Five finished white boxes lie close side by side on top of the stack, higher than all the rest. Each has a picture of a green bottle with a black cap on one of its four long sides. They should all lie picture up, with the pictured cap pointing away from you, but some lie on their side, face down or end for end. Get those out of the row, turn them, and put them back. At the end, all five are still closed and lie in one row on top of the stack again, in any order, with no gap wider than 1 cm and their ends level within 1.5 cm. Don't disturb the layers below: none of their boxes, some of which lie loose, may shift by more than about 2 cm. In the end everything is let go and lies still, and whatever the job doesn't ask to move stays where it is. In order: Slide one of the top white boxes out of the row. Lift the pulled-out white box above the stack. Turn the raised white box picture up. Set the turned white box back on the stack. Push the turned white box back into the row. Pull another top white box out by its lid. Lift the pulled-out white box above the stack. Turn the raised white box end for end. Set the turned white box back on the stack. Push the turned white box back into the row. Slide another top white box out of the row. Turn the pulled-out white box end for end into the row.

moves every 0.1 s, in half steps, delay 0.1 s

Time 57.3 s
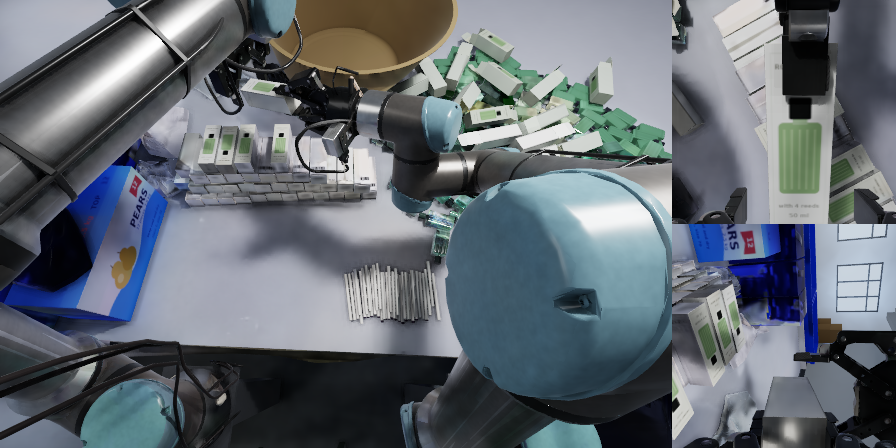C565 R473615371415526546477403513040 L456622380500600500453500412077

L502500502500498502460
L502500502500498502460
hold
L500500502500500502460
L500500500500500502460
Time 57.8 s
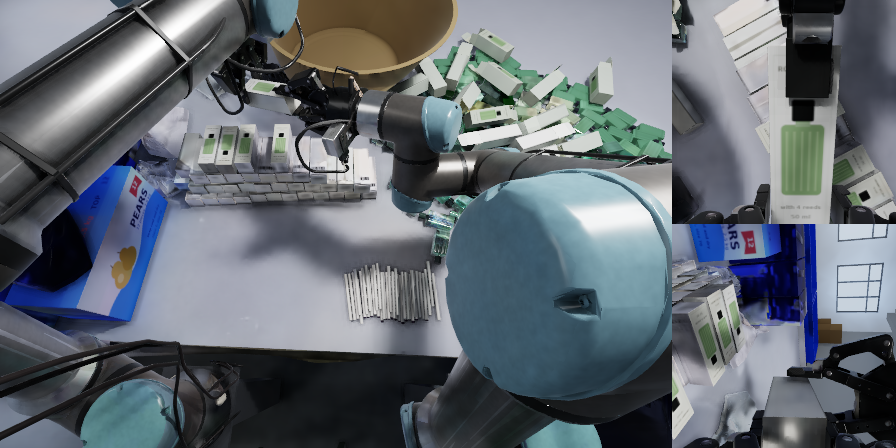C565 R473615371415526546477403513040 L456622380499600500453500412042

L500500500500500500462
L500500500500500500462
R500500500500500500527 L500500500500500500463
R500500500500500500527
R500500500500500500527
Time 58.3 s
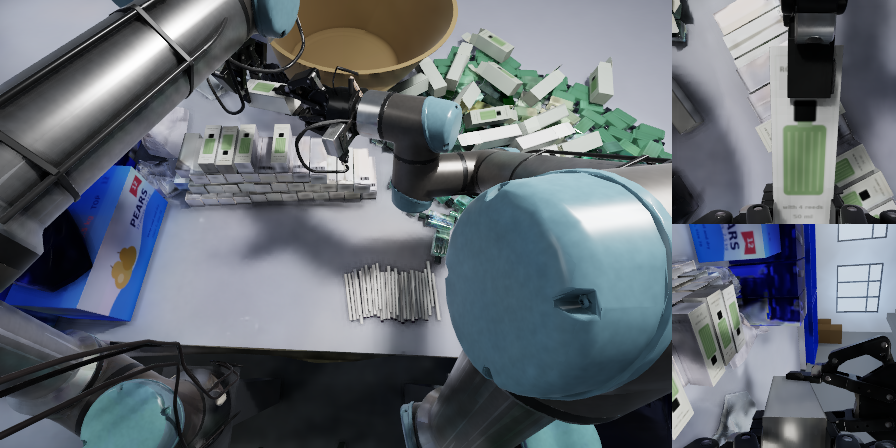C565 R473615371415526546477403513040 L456622380498600500453499411037

R500500500500500500527
R511496494500500500527
R521494491500500500512
R530490483
R533488481
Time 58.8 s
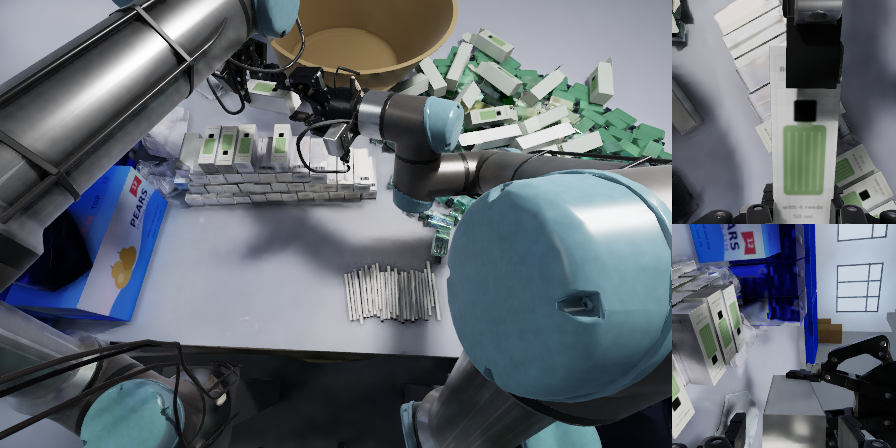C565 R474615371415526546477403513067 L456622380498600500453499411037

R535488480
R537488480
R537492480
R539494480
R539502480 L499506492500484502490
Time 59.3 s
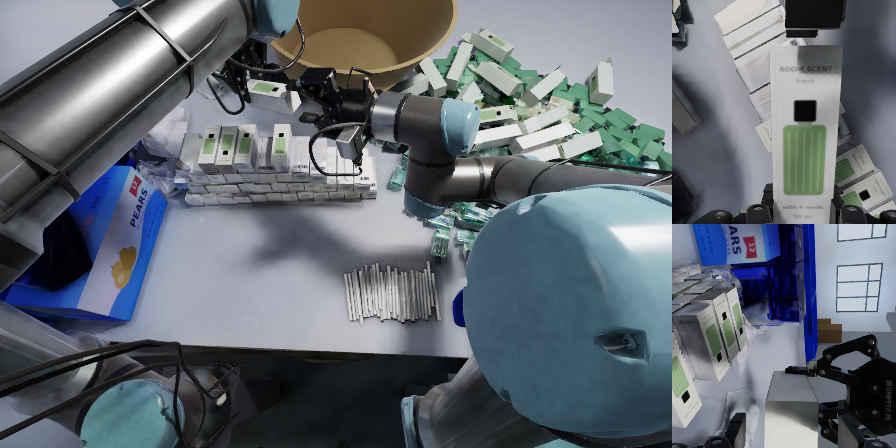C565 R480613368415526546477403513067 L456622380498600500453499411037

R539508480502504500500 L500512484501468504490
R540514482 L499518478501454506490
R538518484500508500500 L500520472501444506490
R536522484500508500500 L499522470501440508490
R536524484500508500500 L499522470499436508490
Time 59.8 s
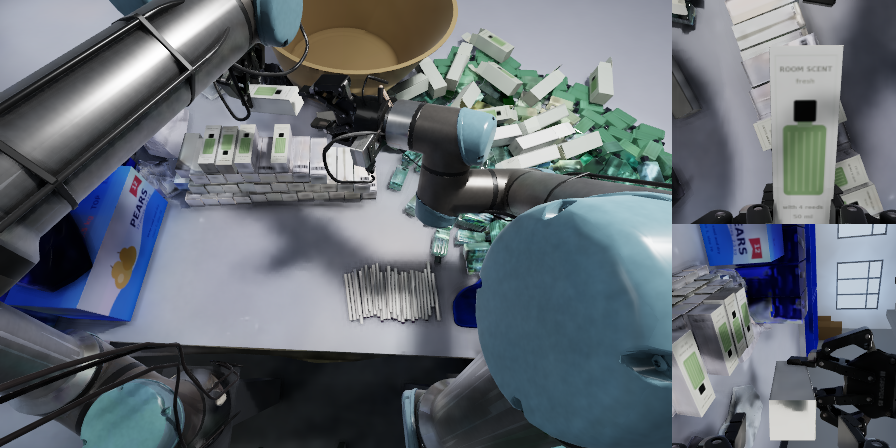C565 R485614365416526547477403513067 L456624378496600500469499405037

R534526487500508500500 L499522470499436508490
R534526487500508500500 L499522468499436508490
R534526487500508500500 L499522468499434508490
R534526487500508500500 L499522468499434508490
R536526486500508500500 L497524468501434508490
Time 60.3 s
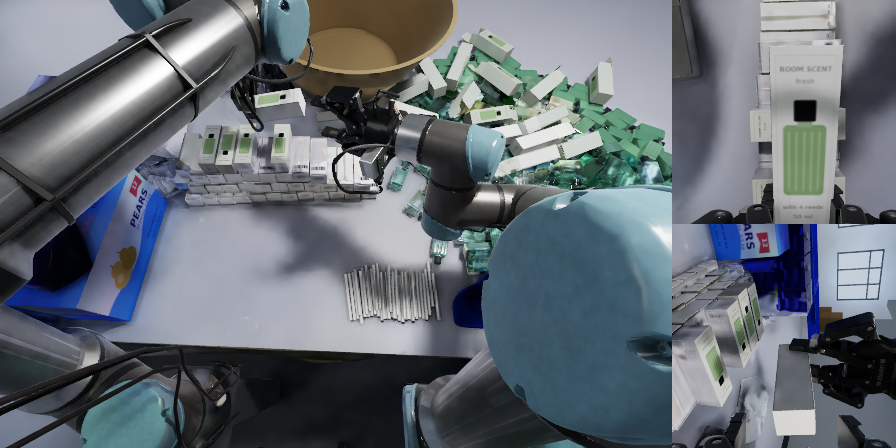C565 R491618363418526551478403514067 L456627374493600498502498400037

R536526486500508500500 L497524468501434508490
R536528486500508500500 L497524466501434508490
R534528487500508500500 L499524468499434508490
R534528487500508500500 L499524468499436508490
R534530487500508500500 L499524466497436509490
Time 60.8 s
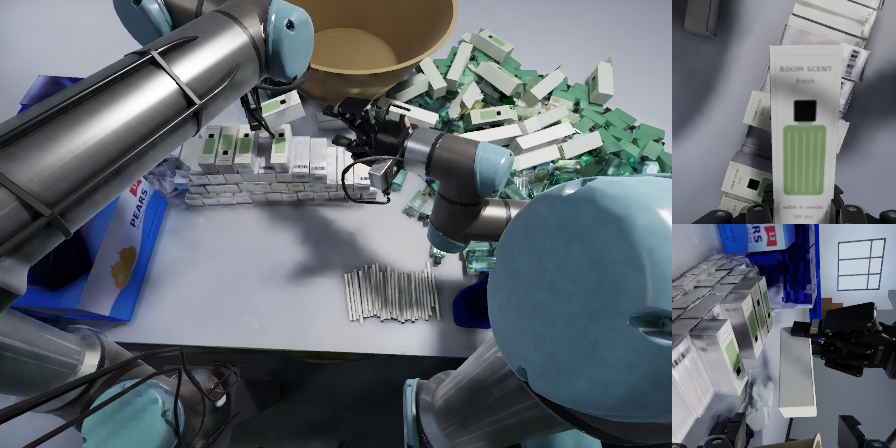C565 R496622361420526554479403515067 L456631369490599495536499407037

R534528487500508500500 L499522466497436507490
R534528487500508500500 L499522466495434507490
R534528487500508500500 L501522465495434505490
R534528487500508500500 L501522467493434505490
R527522490500508500500 L500518474494450503490
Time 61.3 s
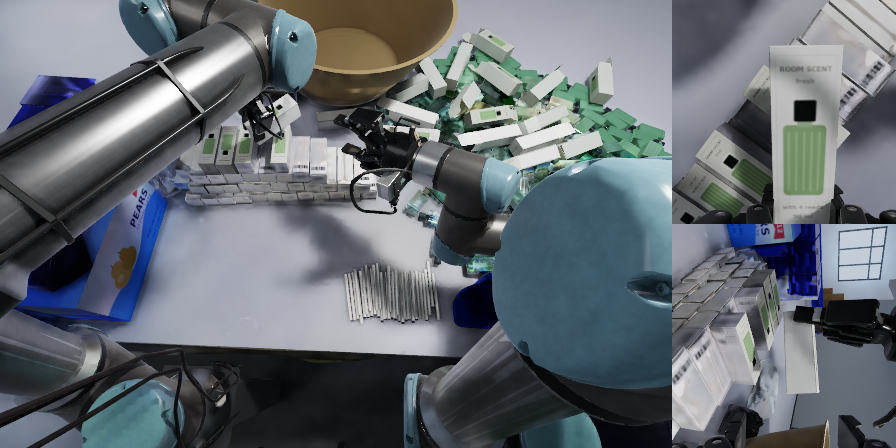C565 R501626359423526558479403516067 L456634364489599489565499424037

R519516493 L500520474494450503490
R512510496 L498520474494450503490
R506506497 L499518480494460503490
R502504500 L499518478494458503490
L499518478494458503490
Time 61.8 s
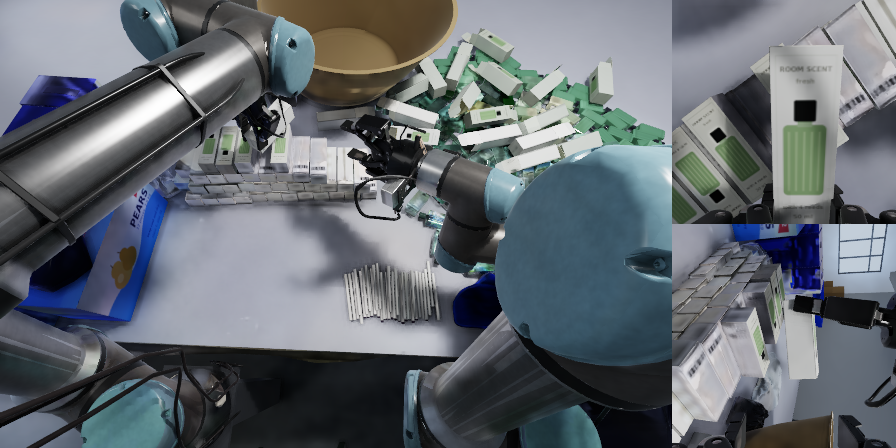C565 R504628358424526560480403517067 L456637361491598484583498444037

L497516480494460503490
L497516480494460503490
L497516480494462503490
L499516482494464503490
L499514482496466503490
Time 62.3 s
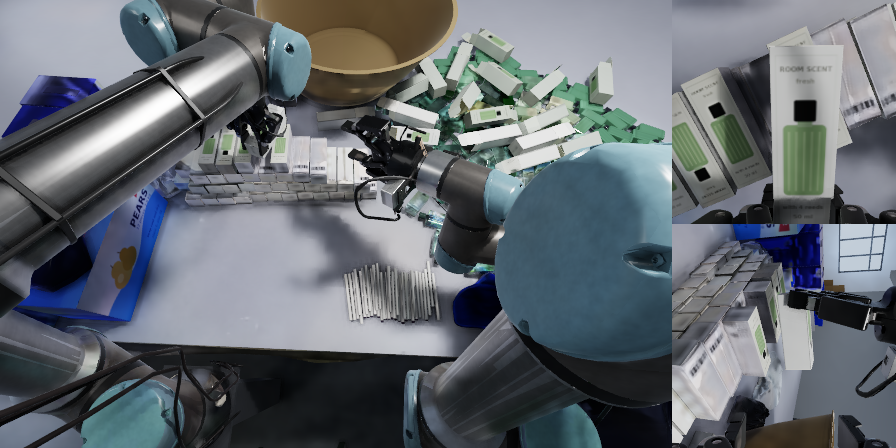C565 R504629358424526560480403517067 L456639358494598480592498462037

L500512484496470503490
L498512486496472503490
L498510488498474500490
L498508488498476500490
L498508488498478500490
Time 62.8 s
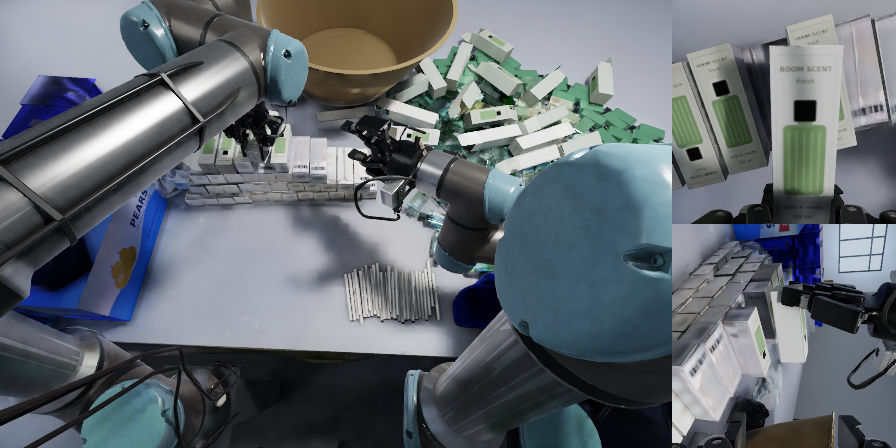C565 R504629358424526560480404517067 L456641355496597477597499477037

L498506490498480500490
L499506492498484500490
L499504492498486500490
L499504492498486500490
L499504492498486502490
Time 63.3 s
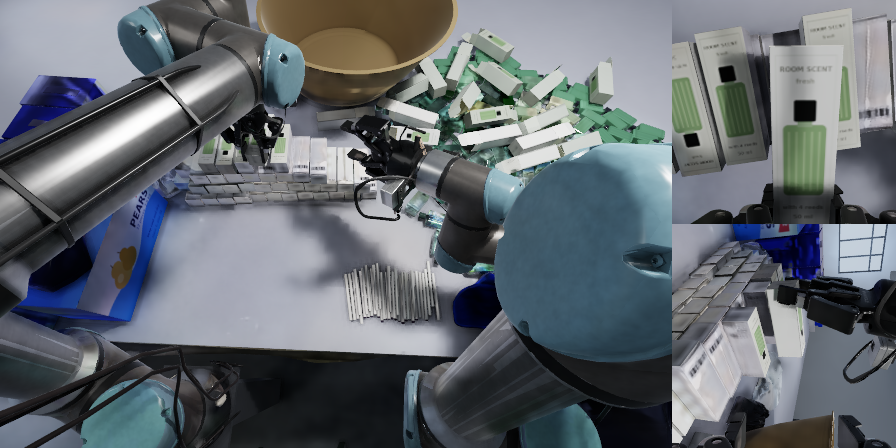C565 R504629358424526560480404517067 L456642354498597476599499486037

L499504492498486502490
L499504492498486502490
L499504492498486500490
L499504492498486500490
L499504494498484500490
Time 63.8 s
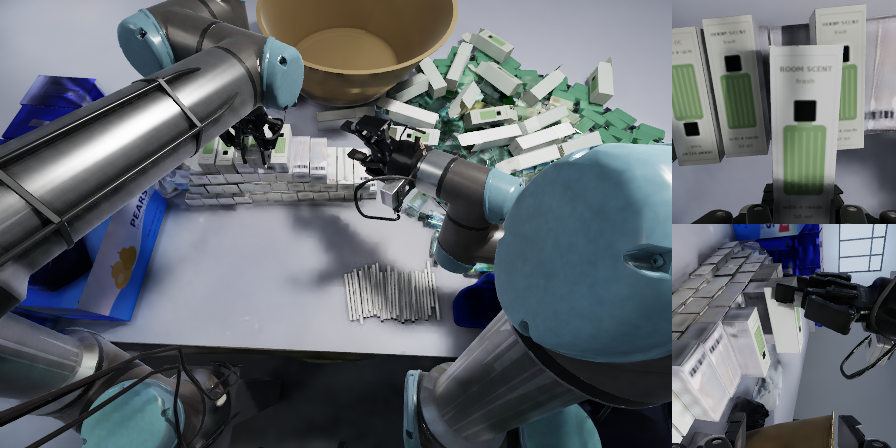C565 R504629358424526560480403517067 L456642353499597475600500493037

L499504494500484500490
L499504494500488500490
L499504496500492500490
L499502496
hold
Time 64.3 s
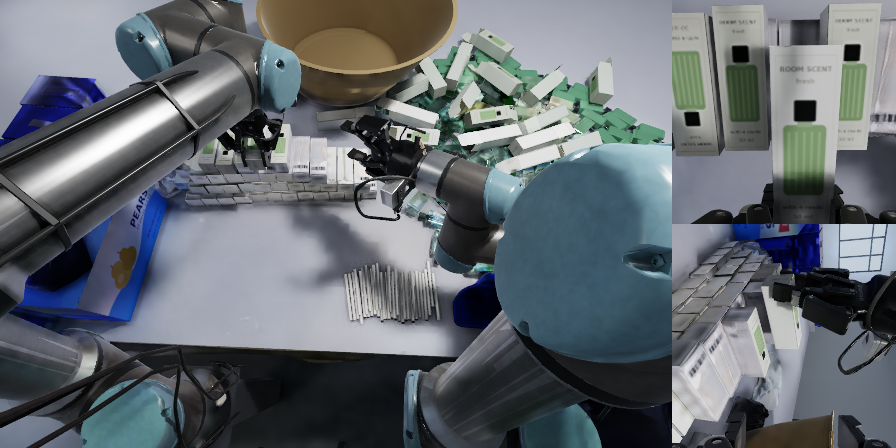C565 R504629358424526560480403517067 L456643352500597474600500500037

hold
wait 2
L498510500
L498520500498498498490
L498530500
L498538500
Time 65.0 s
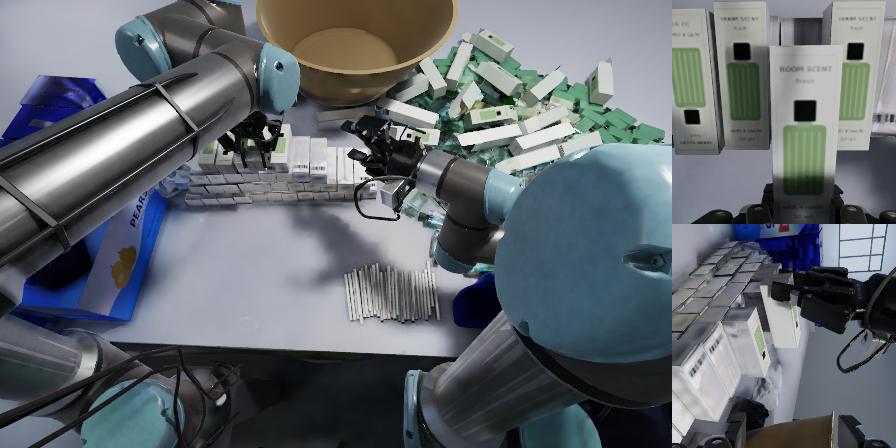C565 R504629358424526560480403517067 L456644352501597474600499501037

L500542500
L500544500
L500544500
L500544500
L500544500
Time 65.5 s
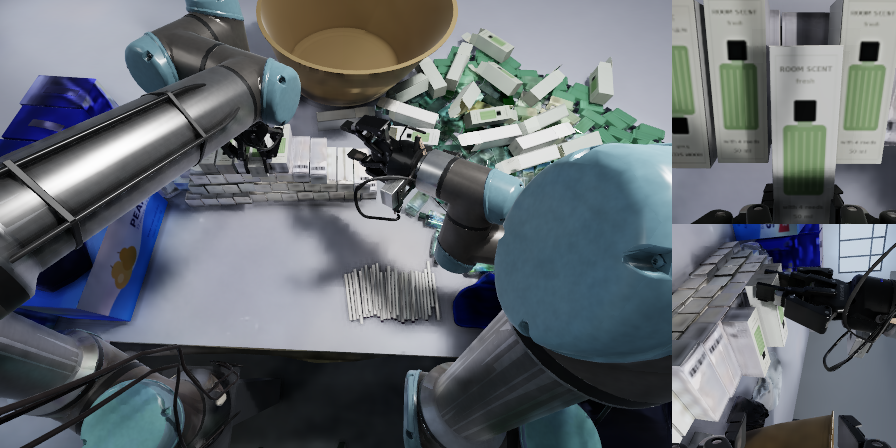C565 R504629358424526560480403517067 L456650352501596473600499502037

L500544500
L500534500
L500524500
L500516500498500502514
L500510500498500502512
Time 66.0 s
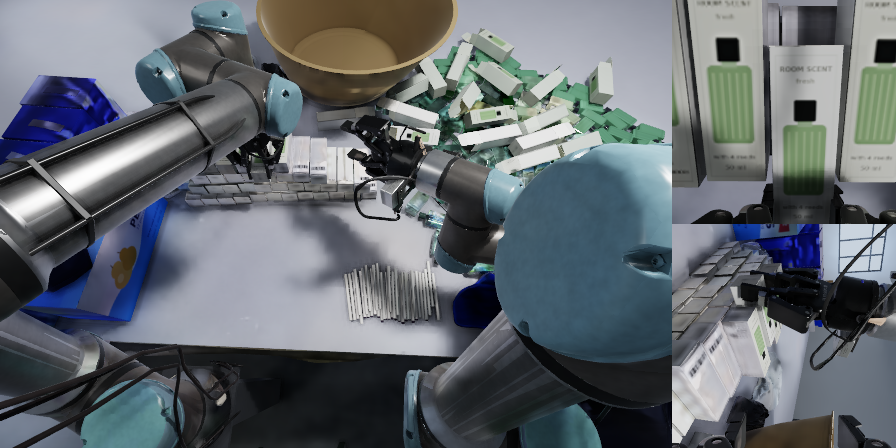C565 R504629358424526560480403517067 L456655352501596473600499502037

L500506500498500502512
L500502500500500500512
L500500490500500500507
L501498480
L501498469
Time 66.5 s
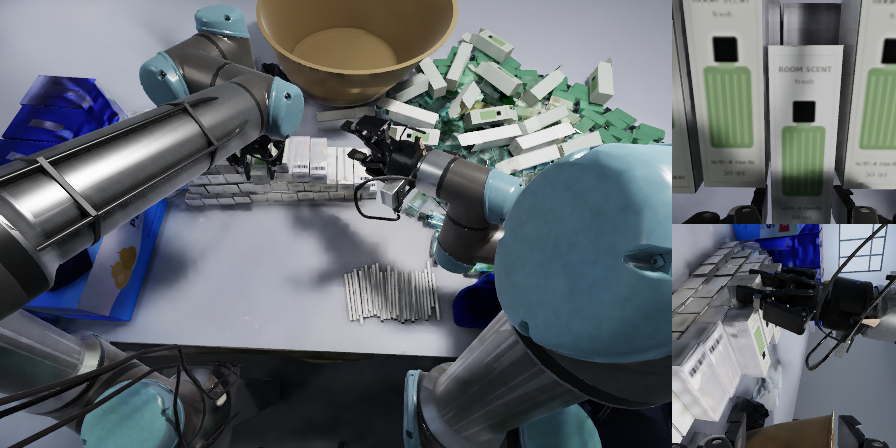C565 R504629358424526560480403517067 L456656352501596473600500502049

L502496463502500500500
L502494461
L502496459
L501496467
L503496477
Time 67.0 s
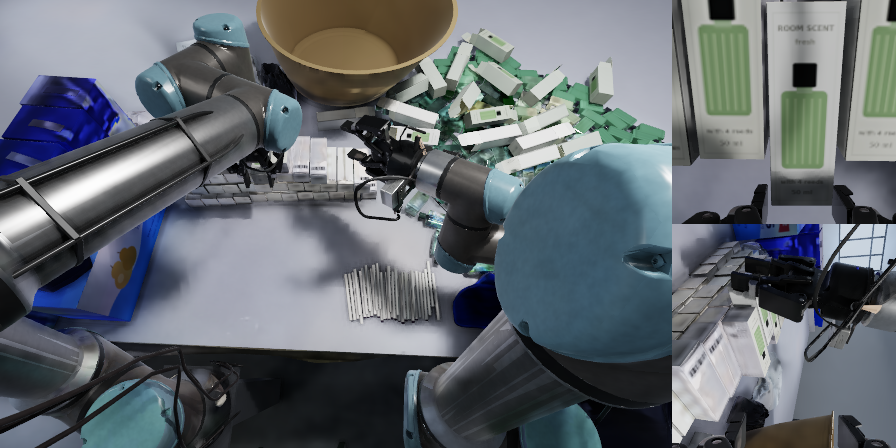C565 R504629358424526560480403517067 L456656346500596473600500502049

L502496486502500500469
L501496492502500500469
L501496496502500500469
L500496498
L500496512502500500485
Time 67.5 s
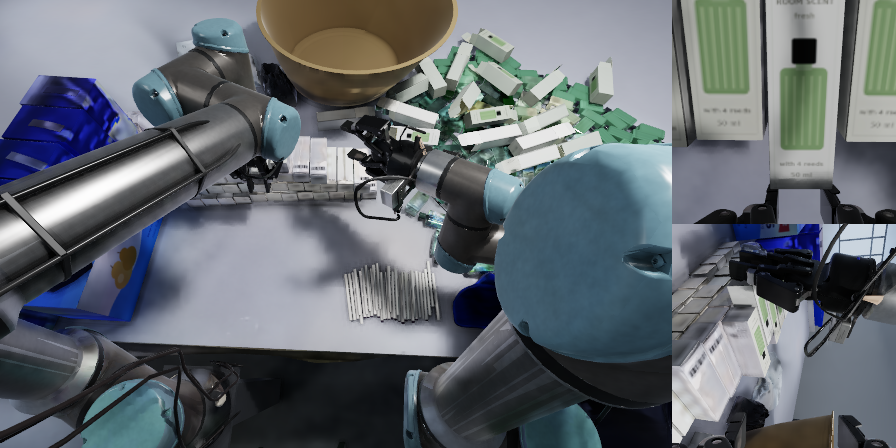C565 R504629358424526560480403517067 L456656344500596474600500502026

L500496524
L500498536
L500498536
L500500536
L498500537
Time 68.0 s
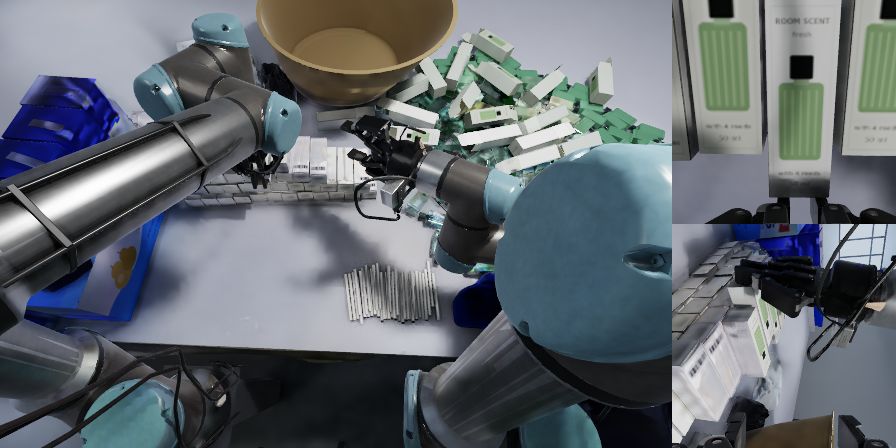C565 R504629358424526560480403517067 L457656347501597474600500502018

L498502539
L498502541
L499502533
L497502523
L498500514
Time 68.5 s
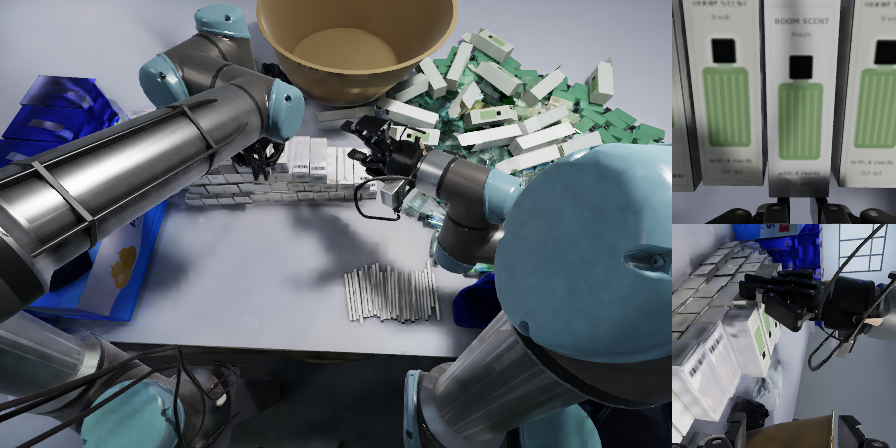C565 R504629358424526560480403517067 L457656352501597475600500502018

L499500508
L499458494
L499416482
L479404495512500500495
L459404512528500500495
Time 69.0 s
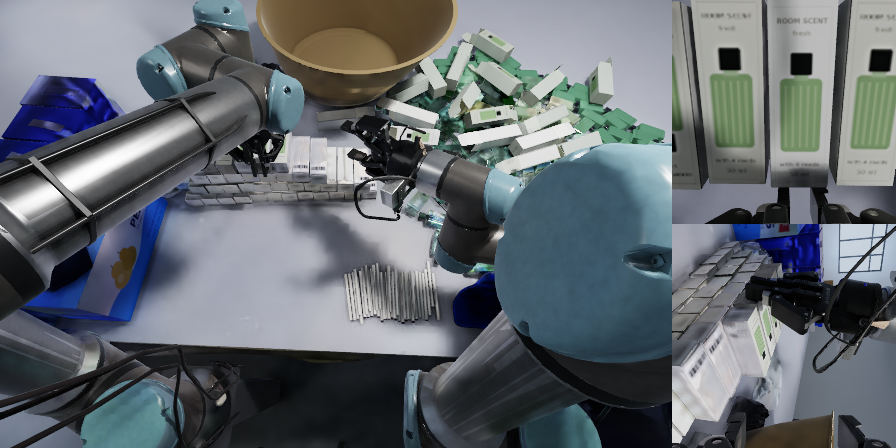C565 R504629358424526560480403517067 L456652353500597474600500502018

L438414532543500502490
L422424544553500502491
L413430552559500501490
L408430557563500500491
L410432556563500500491
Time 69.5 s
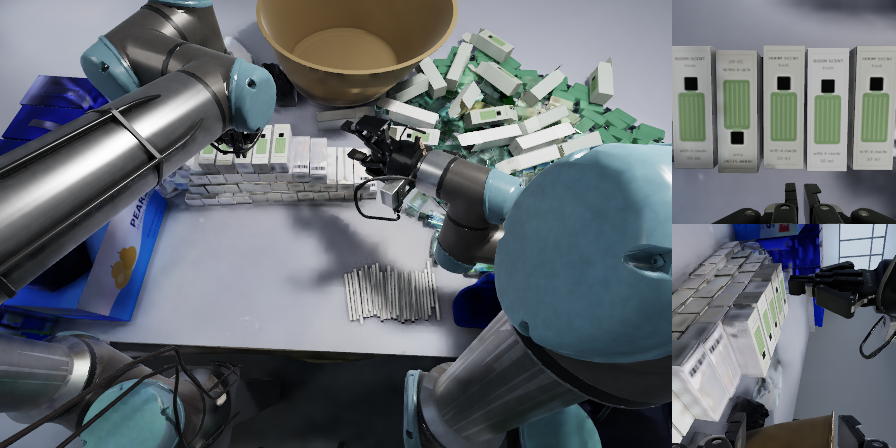C565 R504629358424526560480403517067 L448639357500600496600500501009

L410434556563500500491
L432450543547500501500
L454466527533500501500
L472480516518500501500
L487490506508500501500
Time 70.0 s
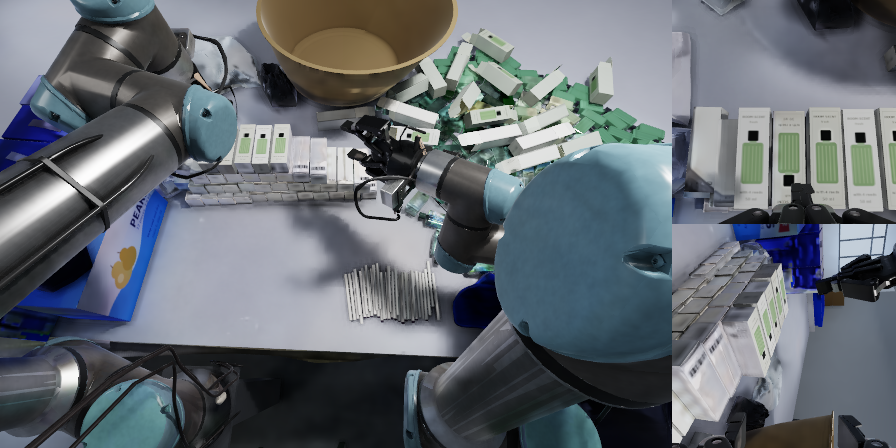C565 R504629358424526560480403517067 L436631365500597523600500501000

L492496503
L496498501
hold
hold
L500502500500544512500
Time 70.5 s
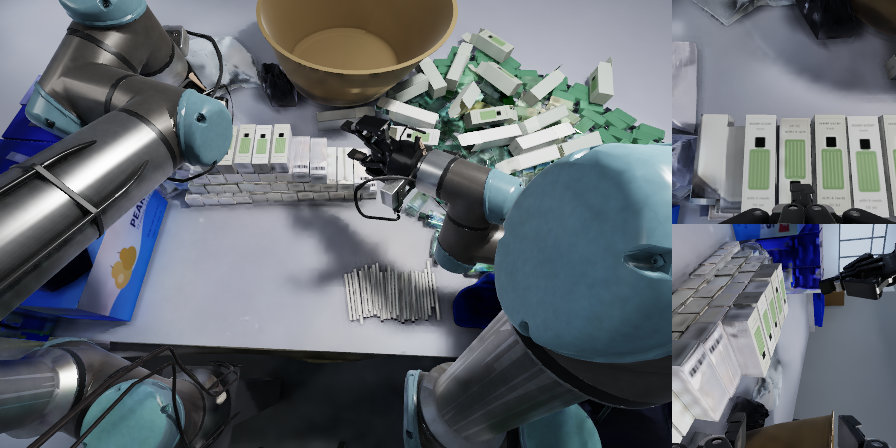C565 R504629358424526560480403517067 L435630365500597526600500501000

L500502500499586522500
L502502500499628535500
L502500500498654541500
L502500500499668545500
L502500500499676547500
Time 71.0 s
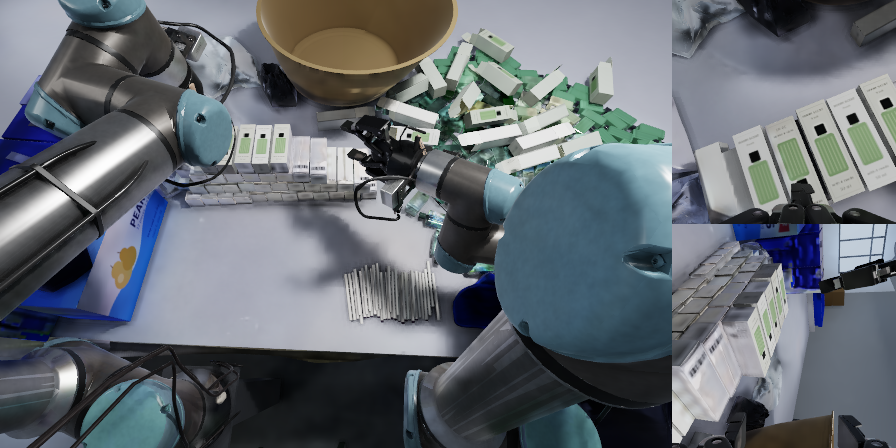C565 R504629358424526560480403517067 L435630365500597526590512457000

L502500500499680549500
L502500500499684549500
L502500500500688551500
L502500500500692551500
L502500500500696553500
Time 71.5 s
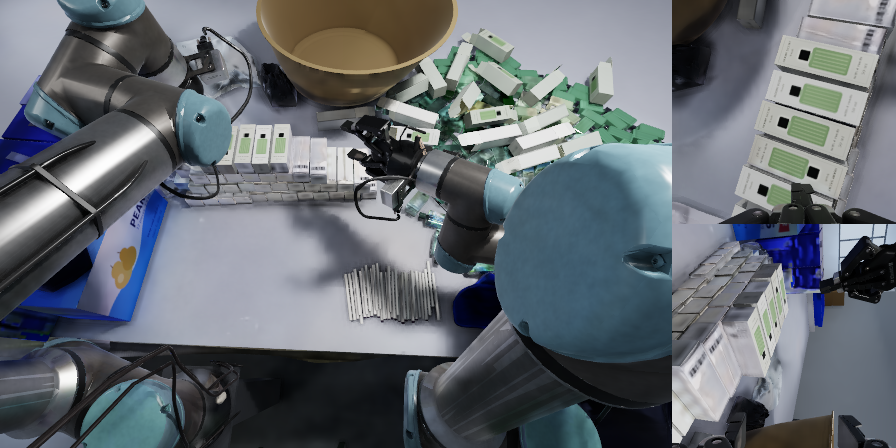C565 R504629358424526560480403517067 L435630365499597526522525406000

L502500500498700553500
L502500500498704555500
L502500500499708557500
L502500500499712557500
L502500500499716559500
